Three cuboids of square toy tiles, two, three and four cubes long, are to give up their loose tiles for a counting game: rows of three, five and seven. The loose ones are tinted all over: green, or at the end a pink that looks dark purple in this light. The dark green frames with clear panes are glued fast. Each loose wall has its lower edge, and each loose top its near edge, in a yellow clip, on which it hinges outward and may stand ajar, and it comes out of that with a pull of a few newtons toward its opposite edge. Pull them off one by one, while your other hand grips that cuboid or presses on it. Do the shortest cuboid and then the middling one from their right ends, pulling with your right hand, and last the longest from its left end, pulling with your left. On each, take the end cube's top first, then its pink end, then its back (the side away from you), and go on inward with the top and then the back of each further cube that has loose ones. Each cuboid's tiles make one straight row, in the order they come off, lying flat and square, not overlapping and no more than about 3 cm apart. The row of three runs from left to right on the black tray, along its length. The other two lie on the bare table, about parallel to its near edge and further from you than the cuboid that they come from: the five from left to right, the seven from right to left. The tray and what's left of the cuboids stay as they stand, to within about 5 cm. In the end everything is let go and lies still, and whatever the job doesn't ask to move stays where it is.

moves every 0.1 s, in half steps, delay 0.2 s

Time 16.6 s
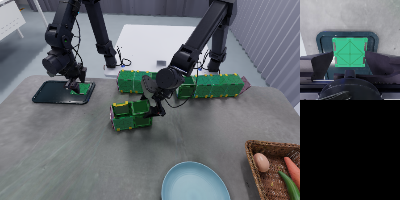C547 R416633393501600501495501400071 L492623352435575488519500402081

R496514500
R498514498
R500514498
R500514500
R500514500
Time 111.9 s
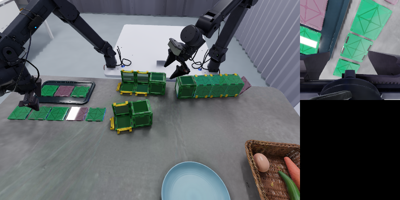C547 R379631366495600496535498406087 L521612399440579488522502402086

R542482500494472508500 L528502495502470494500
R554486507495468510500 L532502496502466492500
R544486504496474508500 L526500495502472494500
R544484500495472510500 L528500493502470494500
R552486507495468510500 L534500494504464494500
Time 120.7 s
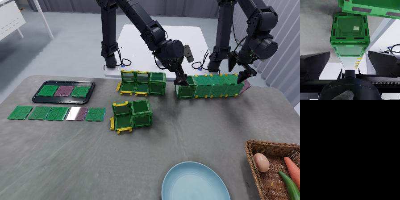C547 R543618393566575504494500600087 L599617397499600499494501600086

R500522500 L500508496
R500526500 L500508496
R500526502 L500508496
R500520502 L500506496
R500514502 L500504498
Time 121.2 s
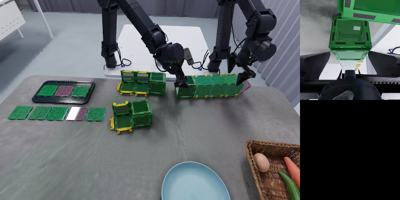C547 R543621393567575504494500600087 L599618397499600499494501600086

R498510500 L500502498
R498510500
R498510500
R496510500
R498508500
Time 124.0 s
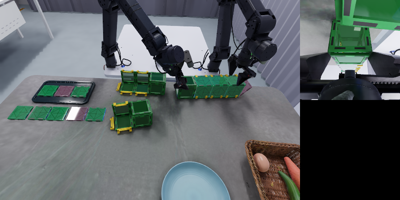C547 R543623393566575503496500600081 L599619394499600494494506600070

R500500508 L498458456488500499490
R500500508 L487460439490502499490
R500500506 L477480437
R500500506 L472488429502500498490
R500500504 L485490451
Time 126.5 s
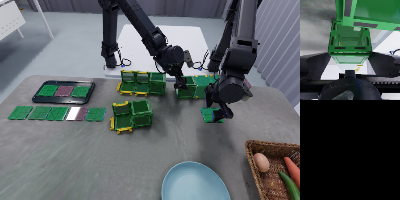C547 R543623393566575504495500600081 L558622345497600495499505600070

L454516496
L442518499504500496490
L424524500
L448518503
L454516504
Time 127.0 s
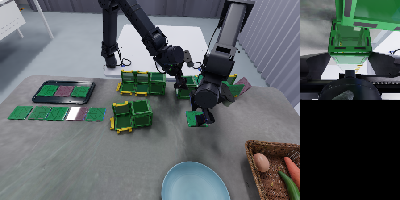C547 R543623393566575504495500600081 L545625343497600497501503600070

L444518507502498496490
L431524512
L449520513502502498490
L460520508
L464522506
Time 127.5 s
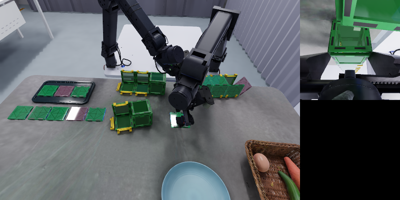C547 R543623393566575504495500600081 L528629345497600499502501600070

L464524508502500496490
L464522510
L476518505
L488520503
L496522500
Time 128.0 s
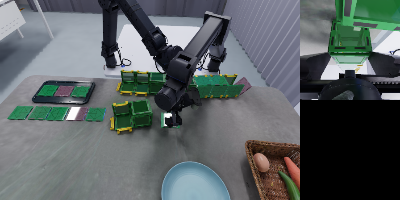C547 R543623393566575504495500600081 L519633347497600500503500600070

L498522498
L498524500
L496524500
L496522498
L498516498
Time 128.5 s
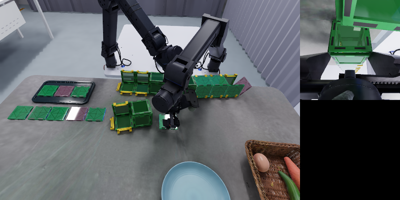C547 R543623393566575504495500600081 L518636347497600500502500600070

L500512500
L500508500
L500508498
L500506498
L500506498
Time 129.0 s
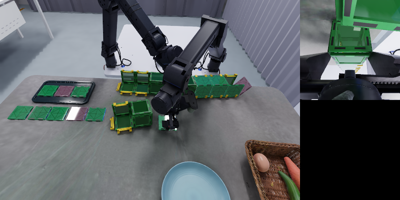C547 R543623393566575504495500600081 L518638347497600500502500600070

L500506500
hold
hold
hold
hold
hold
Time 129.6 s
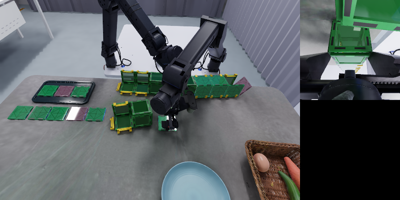C547 R543623393566575504495500600081 L518639347499600500502500600070

hold
L500500500500500500518
L500500500500500500518
L500500500500500500513
hold
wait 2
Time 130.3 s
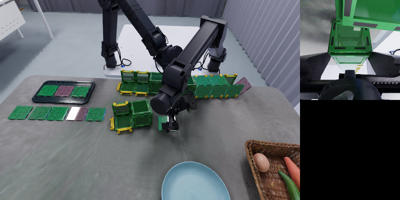C547 R543623393566575504495500600081 L518639347499600500502500600086

hold
L504482498
L508464498
L538460492
L563466485
L573468480
L575472482
L571474486500500502500
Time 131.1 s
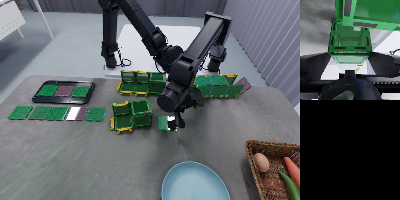C547 R543623393566575504495500600081 L525633345499600500501500600086

L569474486
L546482490
L546482494
L554478499
L572472496
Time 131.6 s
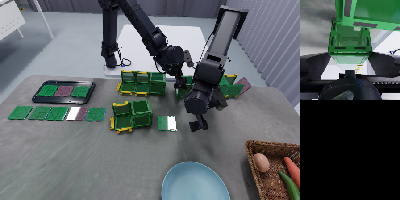C547 R543623393566575504495500600081 L541630342500600501499499600086

L550478493
L548482499496500502500
L553480509
L570474506
L550478499
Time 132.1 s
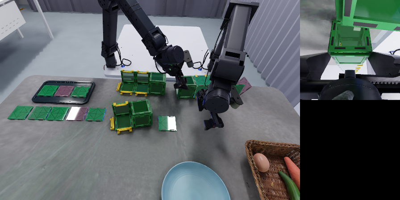C547 R543623393566575504495500600081 L554627343499600501499499600086

L546482508
L553480519498502502500
L569474520
L549478509
L541480518
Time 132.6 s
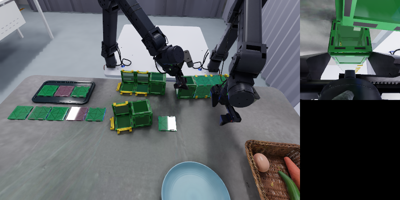C547 R543623393566575504495500600081 L566623345499600501498499600086

L548480530
L564474535498500500500
L545480522
L538482528
L544480538
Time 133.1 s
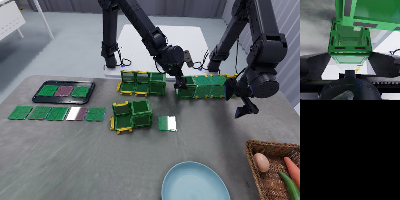C547 R543623393566575504495500600081 L582619351499600500496500600086

L556476545
L540482530
L532482534
L538480544498502502500
L549476555
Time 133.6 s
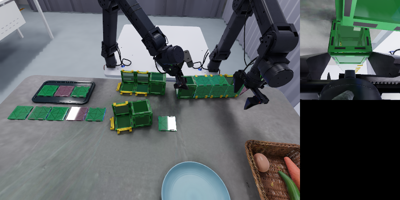C547 R543623393566575504495500600081 L592616360499600500496500600086

L532482536
L526490539
L531494550496502502500
L541492562
L528492539
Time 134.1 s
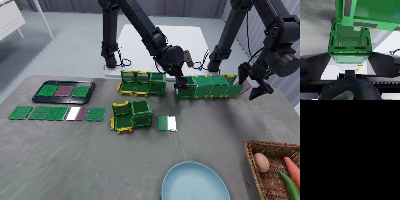C547 R543623393566575504495500600081 L600614369499600501496499600086

L524498539496502500500
L529504551
L533504556
L530528530
L526552509
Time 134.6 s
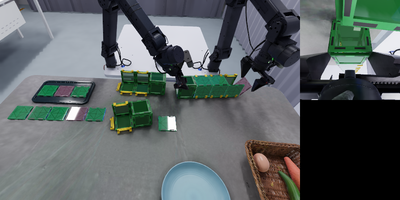C547 R543623393566575504495500600081 L609614384498600501493499600086

L516538495496504500500
L524534493494502498500
L536544496494502498500
L530538498
L528536503494504498500
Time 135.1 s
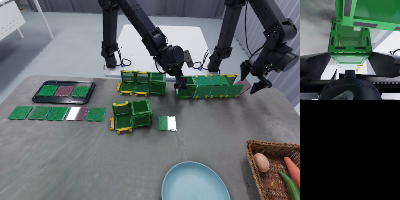C547 R543623393566575504495500600081 L615624388498600501494498600086

L528538509494504498500
L522532509
L515522509494502498500
L509518514494502498500
L507514514
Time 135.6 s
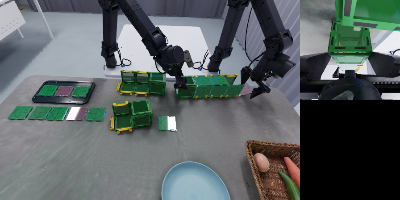C547 R543623393566575504495500600081 L620634392498600501494498600086

L505504510494502498500
L503498510494502498500
L501496510494502498500
L502496508
L502502500
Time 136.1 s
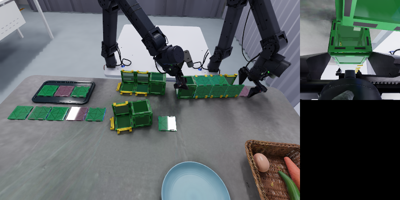C547 R543623393566575504495500600081 L621637396498600501493499600086

L502508496
L502510494
L502506494
L502500492
L502498494
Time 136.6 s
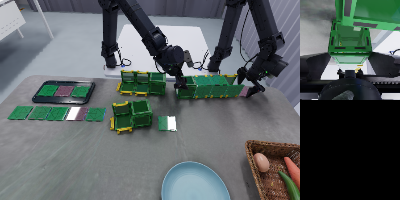C547 R543623393566575504495500600081 L621639398498600501493499600086

L502496494
L502498494
L502498494
L502496496
L500496498
L500498498
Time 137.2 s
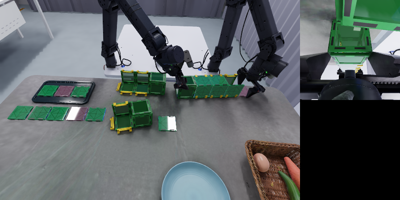C547 R543623393566575504495500600081 L621639398498600499494501600086

hold
hold
L500500500500500500463
L500500500500500500463
L500500500500500500476
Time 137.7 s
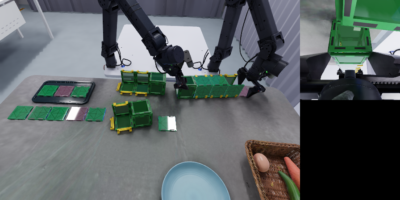C547 R543623393566575504495500600081 L621639397499600499494501600080

L500500498500500500480
L500500498500500500480
L500500500500500500480
L504496500502500492490
L508492500501500482490
L520492501501500482490
L532492502501498486490
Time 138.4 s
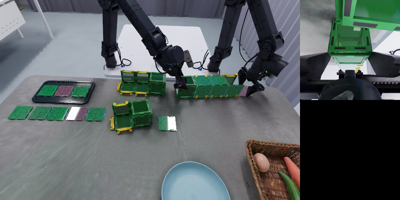C547 R543623393566575504495500600081 L621639397501600499495501600070

L542492502501498490490
L550492501501500490490
L542492500501500490490
L526494503
L508476504
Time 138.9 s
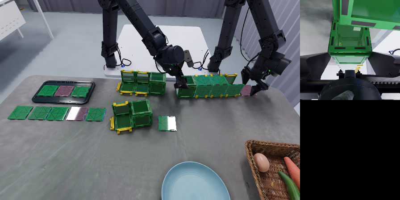C547 R543623393566575504494499600081 L627637397507600499494501600070

L502456502
L490422499
L482402497
L468396492504500502490
L457402490
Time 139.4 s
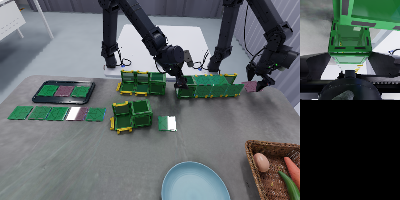C547 R543623393566575504494499600081 L628629396509600498495502600070

L443442483
L435478477504498504490
L433498474
L461498482
L463498480
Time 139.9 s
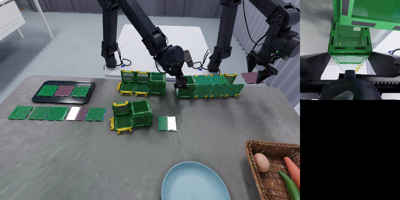C547 R543623393566575504494499600081 L617612390507600499498501600070

L450500473502496502490
L436500463
L461500480
L459498480500496502490
L448498473
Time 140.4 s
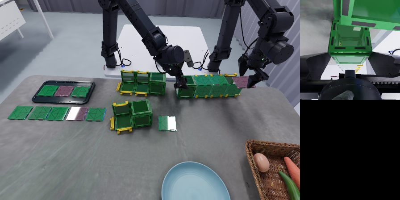C547 R543623393566575504494499600081 L604612383506600499499501600070

L436500465500500502490
L461500478
L461500478
L450500471
L436502465502498502490
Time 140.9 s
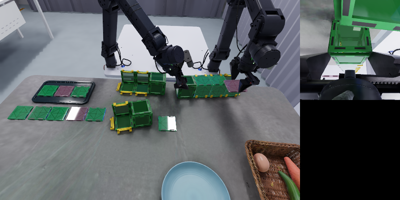C547 R543623393566575504494500600081 L592612376504600499500501600070

L463502478
L463510480
L453518474502498500490
L438524465
L463514478
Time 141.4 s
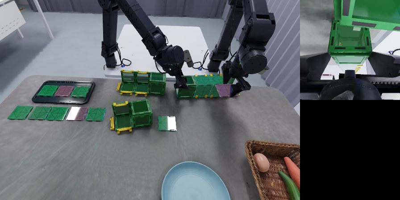C547 R543623393566575504494500600081 L580613369502600499500501600070

L465518478500498500490
L457524474
L440534467502500502490
L463520480
L465520478
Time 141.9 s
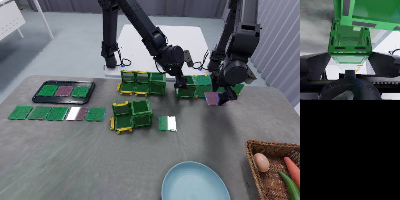C547 R543623393566575504494500600081 L568618362502600499501501600070

L456524472
L442536469502500500490
L465524482
L465522480
L454526472500498500490
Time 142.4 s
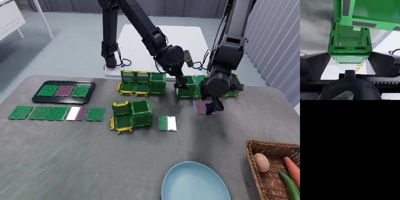C547 R543623393566575504494500600081 L556624356500600499502501600070

L444534471502500502490
L465524482
L475522485
L477526487
L475530489
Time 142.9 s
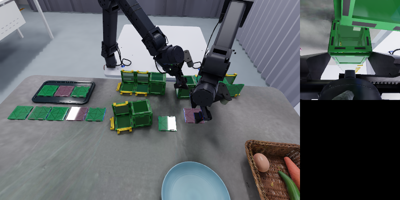C547 R543623393566575504494500600081 L546630349498600499503501600070

L479526491
L488518493
L494518498
L500520502
L502520502
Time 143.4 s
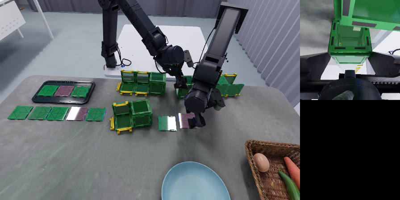C547 R543623393566575504494500600081 L541634346498600499503501600070

L502522502
L502522502
L502520502
L502516504
L502510504
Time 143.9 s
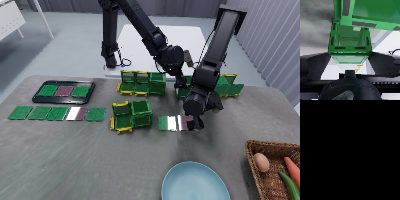C547 R543623393566575504494500600081 L540638346498600499502501600070

L502508504
L504508504
L502506504
L502506504
L504504504
L504502504
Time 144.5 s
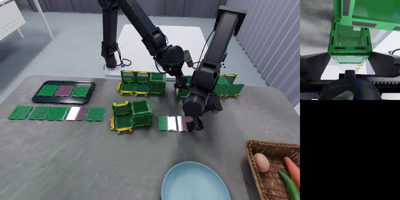C547 R543623393566575504494500600081 L540639346498600499502501600070

hold
hold
hold
L502502500500502500518
L500500500500502500518
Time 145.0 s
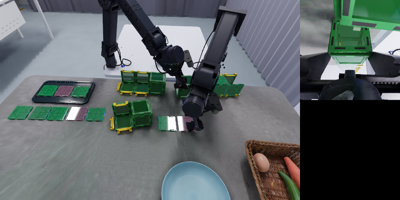C547 R543623393566575504494500600081 L541639346499600500502500600070

L500500500500500502514
hold
hold
hold
hold
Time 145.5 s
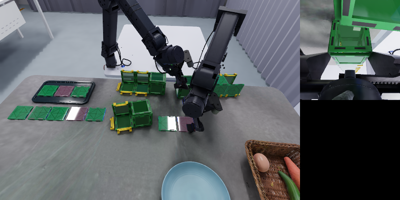C547 R543623393566575504494500600081 L541639347499600500502500600086

L502478502
L506460506
L527448521498518500500
L546448534498534498500
L558458541500540498500
L558464541500542498500
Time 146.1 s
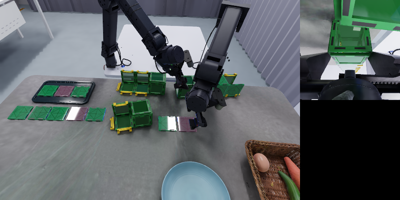C547 R543623393566575504494500600081 L544633349498600500507501600086

L542474528500532498500
L540472528500532500500
L548470534500534500500
L540472528500528500500
L540472530498530500500
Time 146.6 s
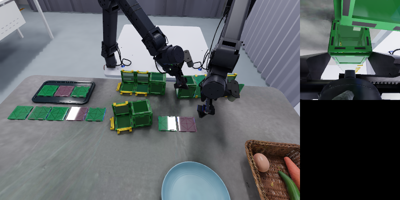C547 R543623393566575504494500600081 L556625357498600501533500594086

L546470536498536500500
L540472528498530498500
L539472526498532498500
L548470534500536498500
L542472528500528498500
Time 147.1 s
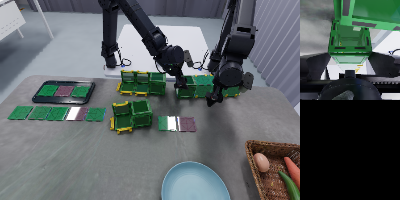C547 R543623393566575504494500600081 L565619364498600500551501586086

L544478530498530500500
L550480537498538500500
L537480526498530500500
L540488528498532500500
L550498535498538500500
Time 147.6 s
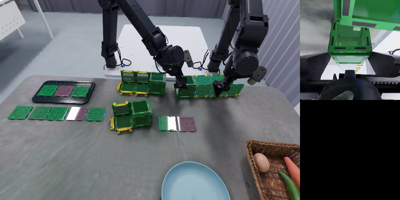C547 R543623393566575504494500600081 L576614372498600501570501572086

L537496524498528500500
L537496524498532500500
L548498532496538500500
L537496524496528500500
L535496524496532500500
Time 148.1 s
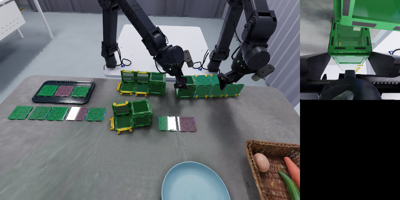C547 R543623393566575504494500600081 L587613380498600502585501552086

L548498530496538500500
L537496522498530498500
L535496524498534500500
L548498532496538500500
L537498524496528500500
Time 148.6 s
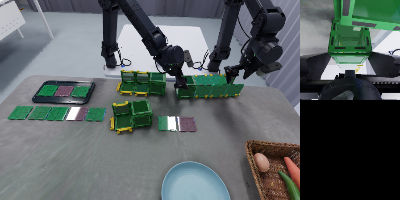C547 R543623393566575504494500600081 L597613386499600502594500534086

L529506518496530500500
L535516520496534500500
L528540509496526500500
L512562491494514500500
L503544484494506500500
